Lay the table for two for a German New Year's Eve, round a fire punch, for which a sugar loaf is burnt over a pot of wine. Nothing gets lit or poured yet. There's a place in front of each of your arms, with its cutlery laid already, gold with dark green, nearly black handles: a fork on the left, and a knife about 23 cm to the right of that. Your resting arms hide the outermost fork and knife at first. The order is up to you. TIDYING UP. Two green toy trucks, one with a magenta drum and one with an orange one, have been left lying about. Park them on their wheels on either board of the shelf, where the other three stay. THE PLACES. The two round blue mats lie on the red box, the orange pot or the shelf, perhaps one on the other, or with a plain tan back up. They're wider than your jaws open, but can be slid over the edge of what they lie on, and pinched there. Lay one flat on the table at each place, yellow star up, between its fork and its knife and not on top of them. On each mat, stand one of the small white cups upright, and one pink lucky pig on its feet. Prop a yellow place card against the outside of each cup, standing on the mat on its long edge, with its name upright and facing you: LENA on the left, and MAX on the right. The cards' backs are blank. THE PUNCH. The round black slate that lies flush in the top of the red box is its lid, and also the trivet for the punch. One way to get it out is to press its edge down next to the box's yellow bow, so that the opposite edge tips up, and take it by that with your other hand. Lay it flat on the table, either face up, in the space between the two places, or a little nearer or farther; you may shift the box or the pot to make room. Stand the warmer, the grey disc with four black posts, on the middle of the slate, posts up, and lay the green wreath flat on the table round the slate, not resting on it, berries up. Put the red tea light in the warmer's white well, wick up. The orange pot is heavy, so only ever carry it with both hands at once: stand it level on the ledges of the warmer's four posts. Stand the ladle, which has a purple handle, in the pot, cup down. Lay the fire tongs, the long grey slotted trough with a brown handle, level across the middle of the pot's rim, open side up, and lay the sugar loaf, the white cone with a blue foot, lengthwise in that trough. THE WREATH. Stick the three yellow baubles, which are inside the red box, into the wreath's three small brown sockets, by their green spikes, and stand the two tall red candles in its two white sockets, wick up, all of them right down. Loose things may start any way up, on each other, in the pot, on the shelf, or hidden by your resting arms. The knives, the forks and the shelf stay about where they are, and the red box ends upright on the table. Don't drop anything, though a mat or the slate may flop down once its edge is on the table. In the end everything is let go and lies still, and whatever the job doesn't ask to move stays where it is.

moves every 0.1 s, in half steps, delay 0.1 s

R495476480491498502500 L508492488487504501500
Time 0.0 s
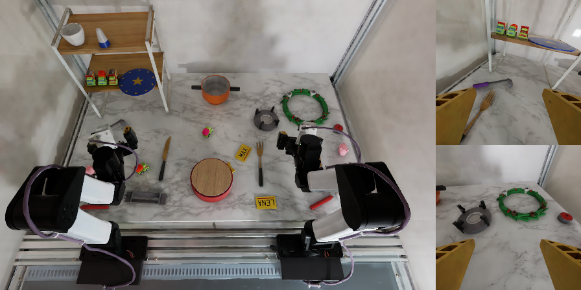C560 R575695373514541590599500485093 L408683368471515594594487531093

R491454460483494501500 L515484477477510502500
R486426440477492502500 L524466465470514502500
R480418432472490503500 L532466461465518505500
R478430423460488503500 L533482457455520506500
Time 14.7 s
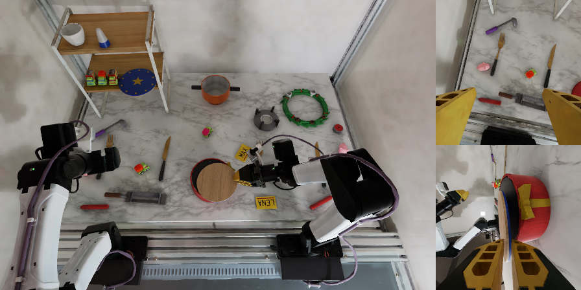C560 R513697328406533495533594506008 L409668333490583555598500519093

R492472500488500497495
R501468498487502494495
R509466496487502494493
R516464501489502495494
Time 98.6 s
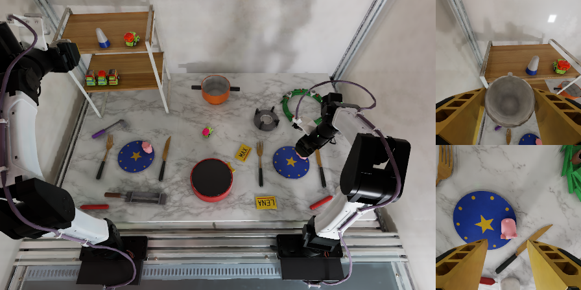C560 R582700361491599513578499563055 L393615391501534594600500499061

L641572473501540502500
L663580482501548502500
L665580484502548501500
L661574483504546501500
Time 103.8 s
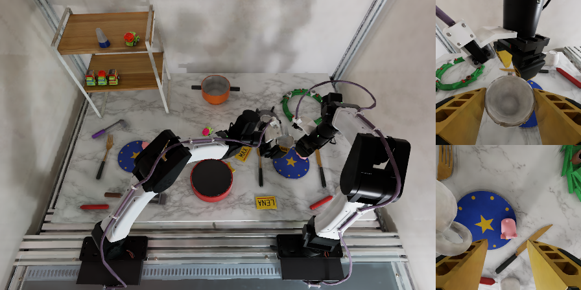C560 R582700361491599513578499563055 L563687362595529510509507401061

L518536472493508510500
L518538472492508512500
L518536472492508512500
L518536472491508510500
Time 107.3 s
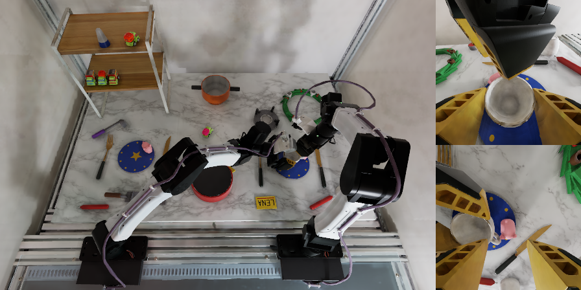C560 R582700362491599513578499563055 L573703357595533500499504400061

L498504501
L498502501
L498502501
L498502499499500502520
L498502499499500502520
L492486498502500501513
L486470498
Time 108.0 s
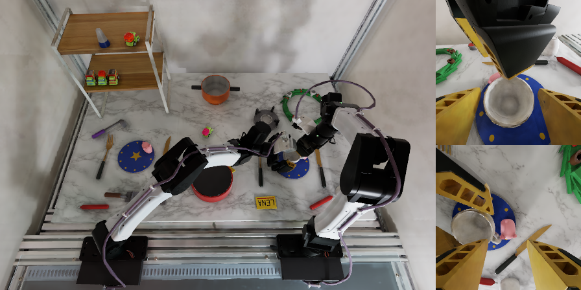C560 R582700362491599513578499562055 L573703357595533500499504400080

L484472498502500499500
L486464498
L483452510506500493500
L479444523507498491500
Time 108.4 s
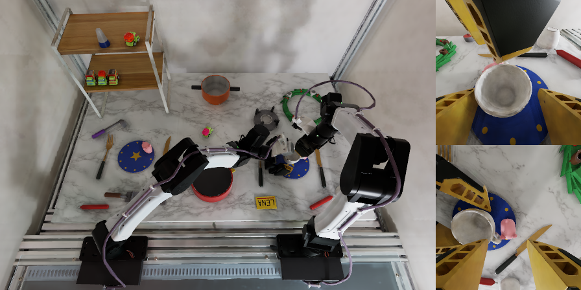C560 R582700362491599513578499562055 L570708355593536499498501400080

L479442523509498492500
L482440520509498492500
L486434513511500491500
L490432506511502491500
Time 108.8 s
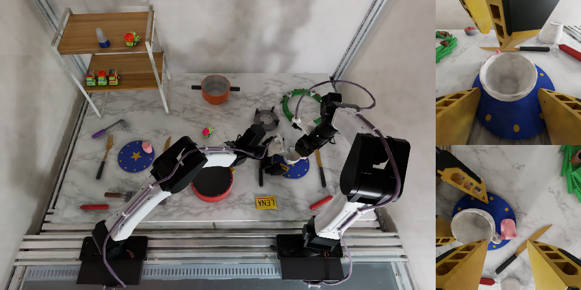C560 R582700362491599513578499562055 L567710356593538499500499400080

L491430504512502489500
L489428503512502489500
L488426505513502489500
L488426507513500489500
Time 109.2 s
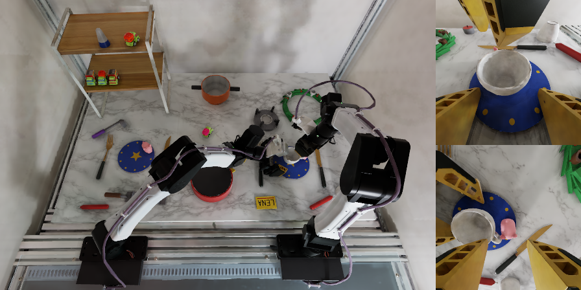C560 R582700362491599513578499562055 L566710355592538498499498400080

L487424511513500489500
L484426512513498489500
L483426516512498489500
L483428516511498491500
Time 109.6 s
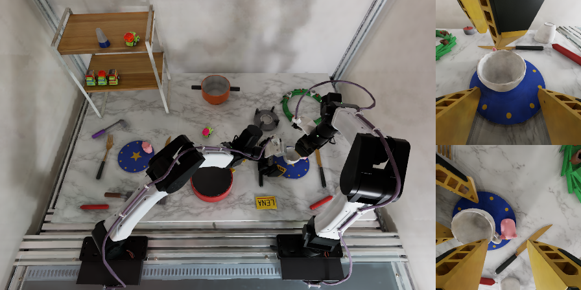C560 R582700362491599513578499562055 L564709354593538498499498400080

L481426517511496491500
L477426516511496491500
L468424518510492493500
L463422521510488493500
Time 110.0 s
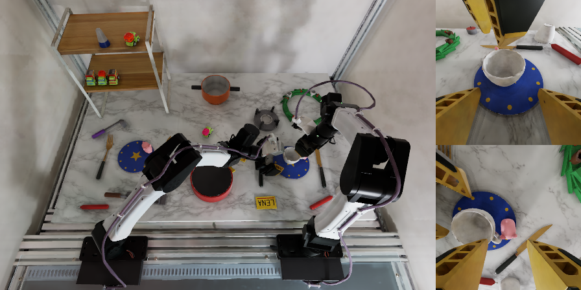C560 R582700362491599513578499562055 L561707355592538499500498400080

L453418526510482494500
L447418533509474496500
L437418538509466498500
L432422543507462498500
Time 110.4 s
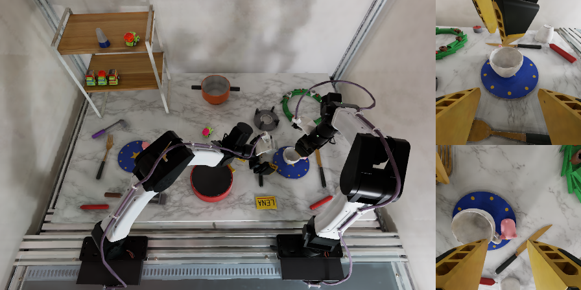C560 R582700362491599513578499562055 L554704355591540504506497400080

L420426546506456500500
L413430550506452500500
L393432555504442501500
L377432559504434501500
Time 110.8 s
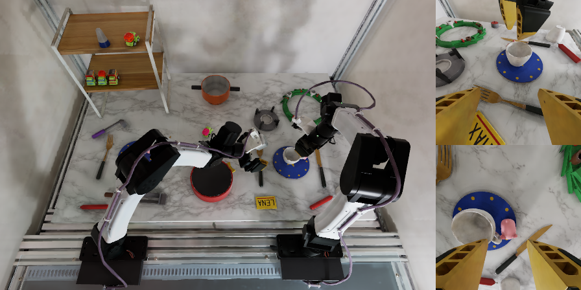C560 R582700362491599513578499563055 L540699358587545521526496404080

L357440565503426503500
L341446569505418504500
L335462569506416502500
L332474564508416502500
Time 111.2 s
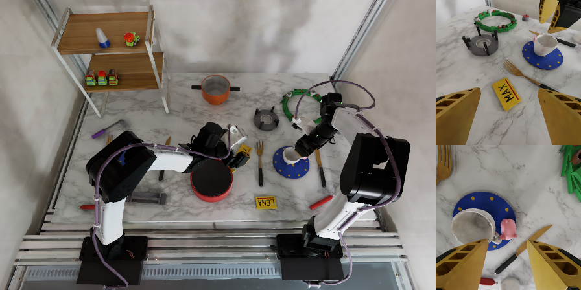C560 R582700362491599513578499563055 L521697363575550543553495415080

L344486560508420500500
L353490556510424501500
L378486550513436498500
L396482545515446498500
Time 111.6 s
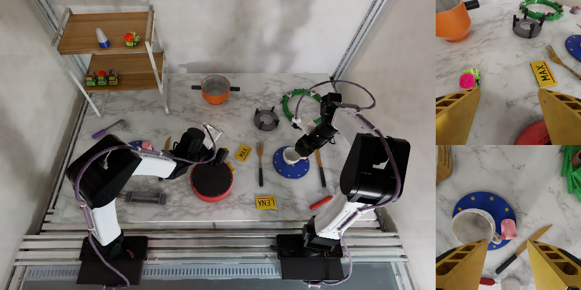C560 R582700362491599513578499562055 L496703369550555566581497441080

L423476543516458496500
L437484538513466499500
L455488535511474499500
L466496532508480500500
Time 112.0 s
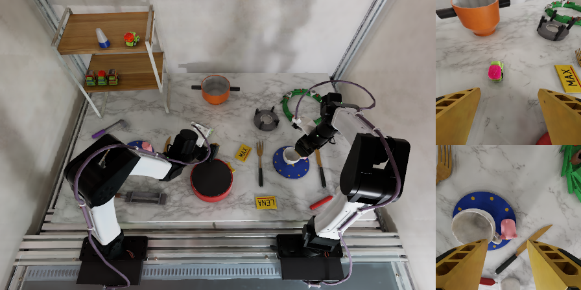C560 R582700362491599513578499562055 L489702374541552575588498452080

L475504528508484502500
L481508530506486502500
L484498527508488502500
L483498522505490504500
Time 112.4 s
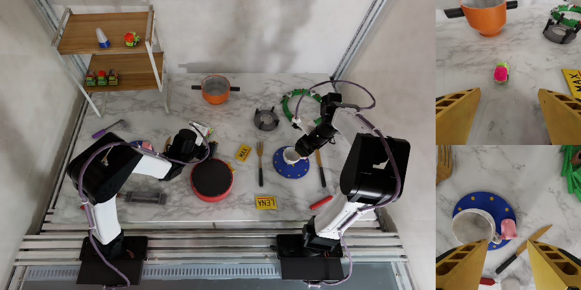C560 R582700362491599513578499562055 L488704376540551576589497455080

L482496518505490504500
L482496518505490505500
L482496518505492505500
L483496516505492505500
L485494515505492504500
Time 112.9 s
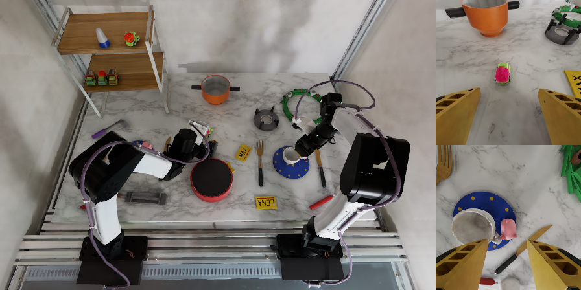C560 R582700362491599513578499562055 L487704376539551577590498456080

L492492512505494504500
L498492508
L501492504
L502496501
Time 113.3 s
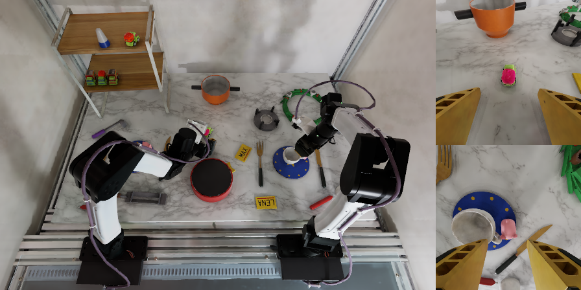C560 R582700362491599513578499562055 L485704378535550579591500460080

L502496499
L504496499
L504496499
L502496499
L502496499
L502496499
L502496499
L502496499
L502496499
L502498499501502498494
L502498501501502498494
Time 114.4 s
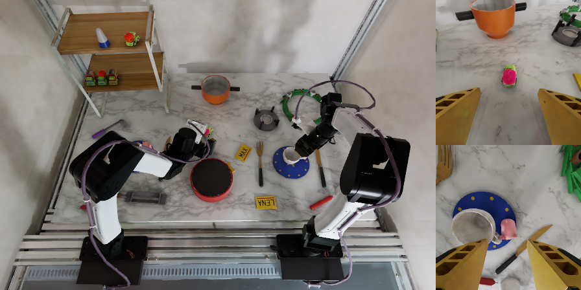C560 R582700362491599513578499562055 L485704378535550579591501460079

L509506513500502500488
L514516525498502499488
L519524535498502499488
L515532535498504499488
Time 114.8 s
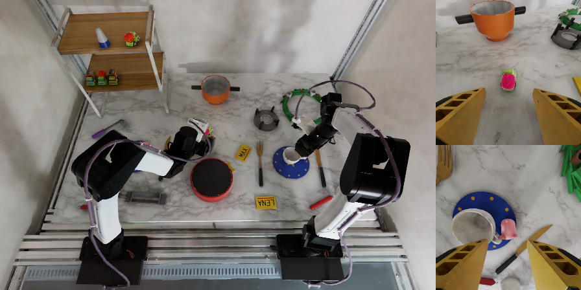C560 R582700362491599513578499562055 L487703381535549580591500460064

L509532534498502501488
L510530532498502501489
L511522528498502499494
L510522524
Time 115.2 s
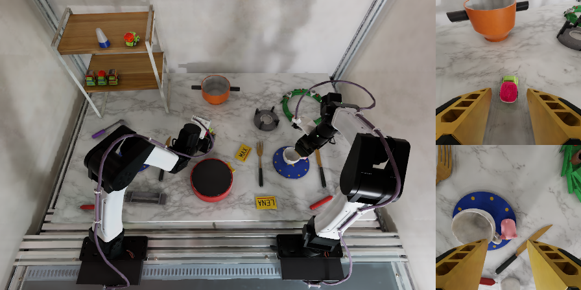C560 R582700362491599513578499562055 L489707386535549580592501460047

L504520514
L502516509
L499514504
L499512504
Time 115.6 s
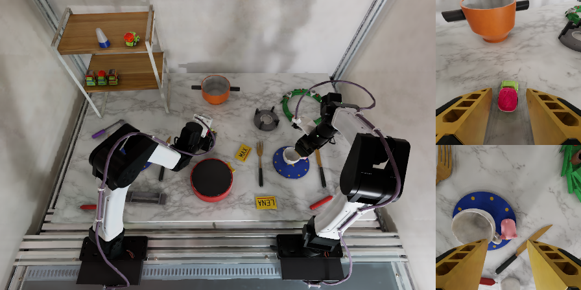C560 R582700362491599513578499562055 L490708388535549580592501460047

L499512504
L499512504
L499512502
L500508500
L501504498
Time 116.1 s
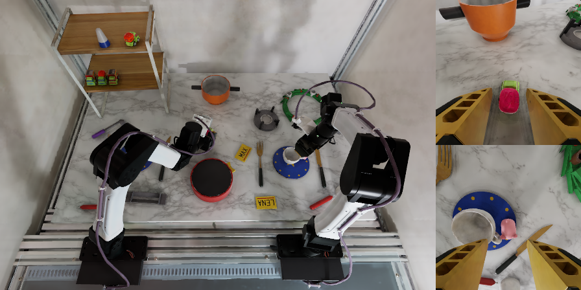C560 R582700362491599513578499562055 L490709388535550579591500459047

hold
hold
hold
L500500500500500500494
L500500500500500500494
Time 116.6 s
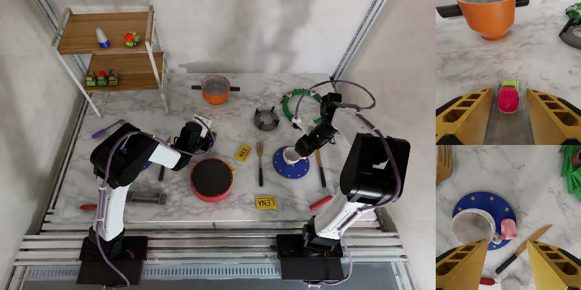C560 R582700362491599513578499562055 L490709388536550579591500459044

L500500500500500500488
L500500500500500500488
L500500500500500500488
L500500500500500500488
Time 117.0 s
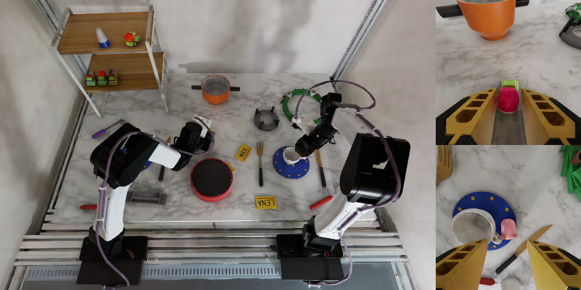C560 R582700362491599513578499562055 L490709388536550579591500459030

L500500500500500500488
L500502500500500500488
L498502499499500502488
L498502499499500502494
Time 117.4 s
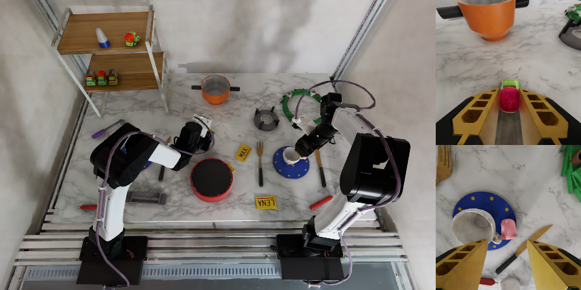C560 R582700362491599513578499562055 L490709388536550579591500459024

L498502499499500502494
L498504499498498501494
L499504498498498501504
L497482497
L495460495
L499456498
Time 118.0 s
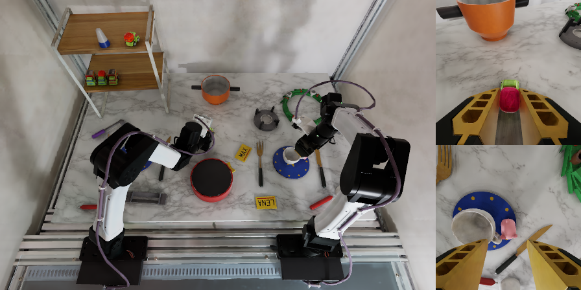C560 R582700362491599513578499562055 L490709388536550579591500458024

L499454498
L502456501
L502460501
L502462501
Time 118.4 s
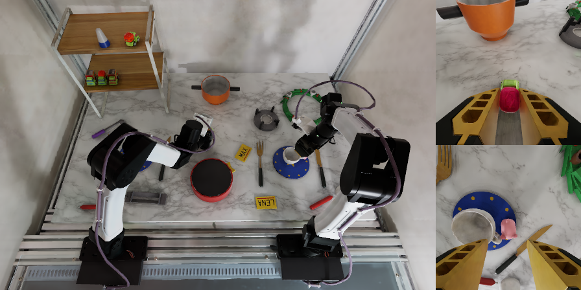C560 R582700362491599513578499562055 L490708388535552578591501458024

L501460502505500495500
L501458502505500495500
L503462503505500495500
L501476502
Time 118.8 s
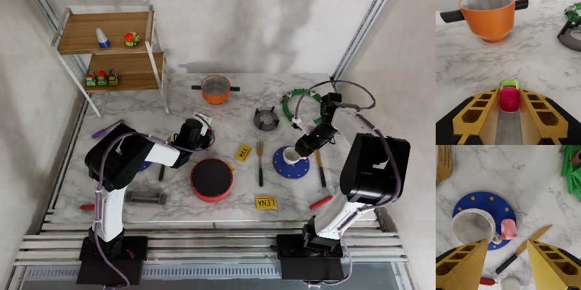C560 R582700362491599513578499562055 L490705388535551578591501458024

L500494500
L499506498
L499506498
L501504498
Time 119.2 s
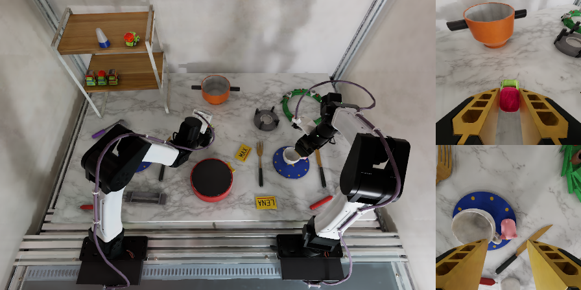C560 R582700362491599513578499562055 L490703388536550579591500458024

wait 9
L468484495498494501500
L436466490496490501500
L400434492498482501500
L377412494498478499500
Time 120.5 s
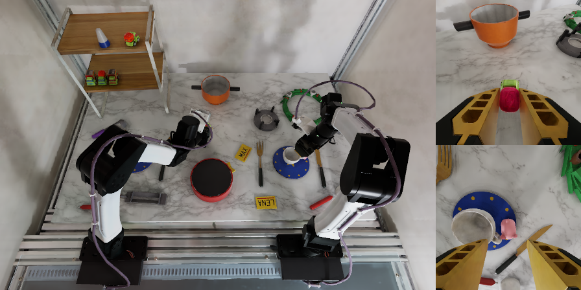C560 R582700362491599513578499562055 L483698388532550580593500462024

L374404495498478499500
L376414490494480500500
L375426485490480506500
L375434485490482507500
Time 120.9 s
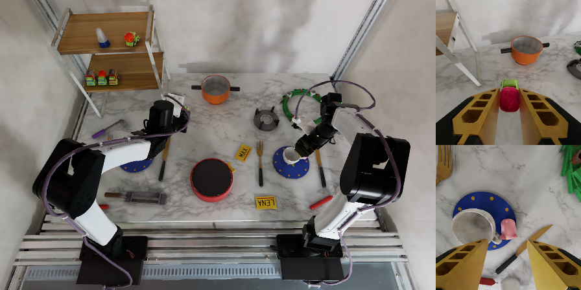C560 R582700362491599513578499562055 L465678391523545586597499475024

L374426489490480507500
L376408496493480504500
L379392501497480503500
L378390497497482503500
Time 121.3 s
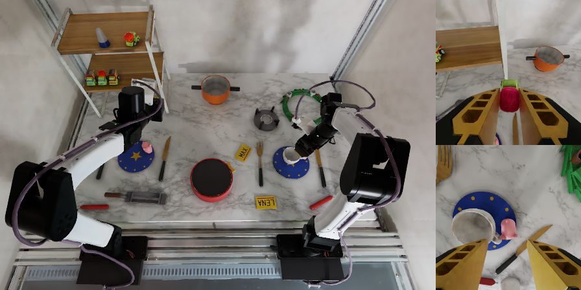C560 R582700362491599513578499562055 L443663391510546588599499490024

L379398495495482503500
L379404493493482502500
L382404491493482502500
L384402490495482503500
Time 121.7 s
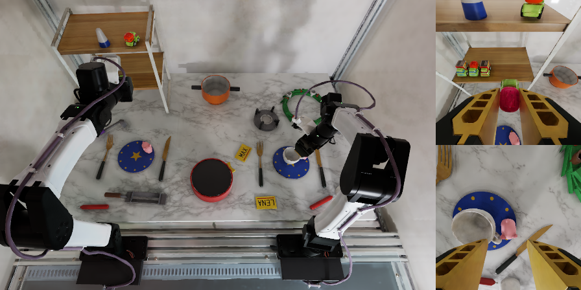C560 R582700362491599513578499562055 L418641393495543590600498507024

L390404494495482503500
L393414497493484502500
L411444514491488502500
L423476528487490501500
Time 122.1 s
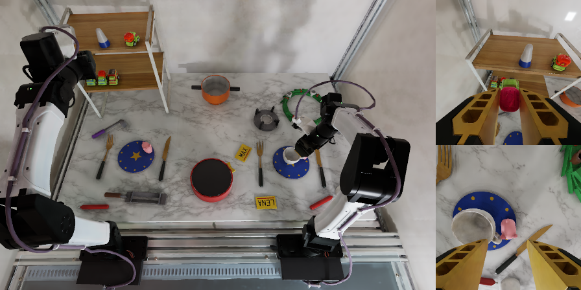C560 R582700362491599513578499562055 L400619392483537592598498519024

L453510547484496499500
L473522559485500500500
L488528563487504501500
L493528562489504501500
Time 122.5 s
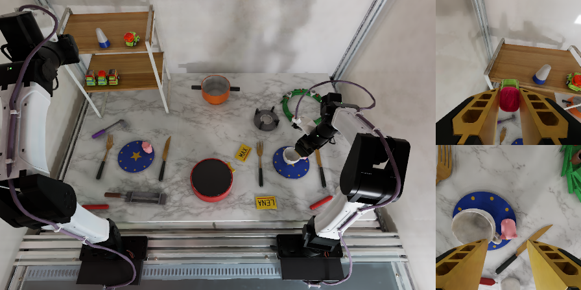C560 R582700362491599513578499562055 L392615399479539590597498524024

L496526559491504502500
L499524556493504502500
L500524552493504502500
L498524549493504502500
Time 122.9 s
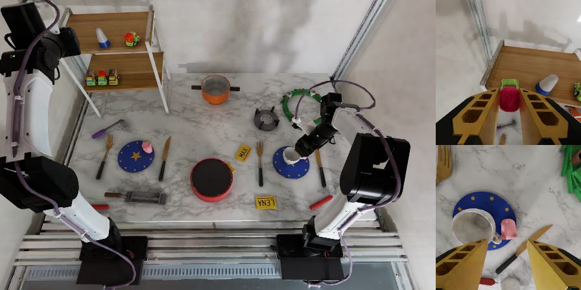C560 R582700362491599513578499562055 L390615405479540589597498524024

L499524548493502502500
L501526546493502502500
L503528542493504502500
L505528541494504500500
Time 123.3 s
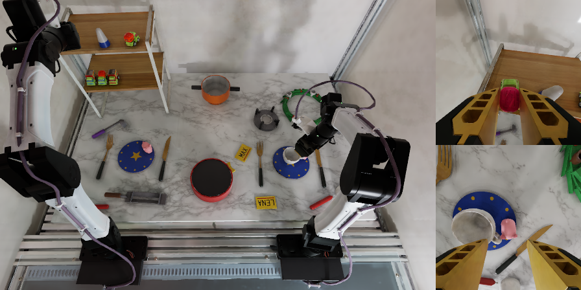C560 R582700362491599513578499562055 L389615410479540589597498524024

L506532539494504500500
L506536539496502501500
L507548533496504501500
L508558529
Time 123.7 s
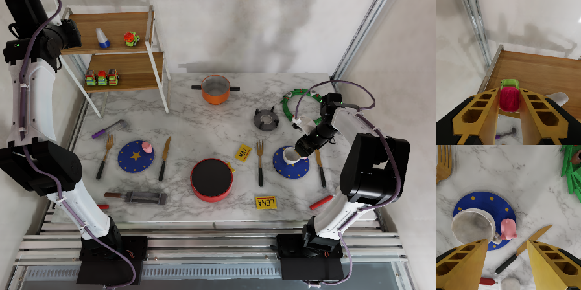C560 R582700362491599513578499562055 L389616413479540589597498524024

L507566527
L509562521496502501500
L508528517
L508500515507502504500
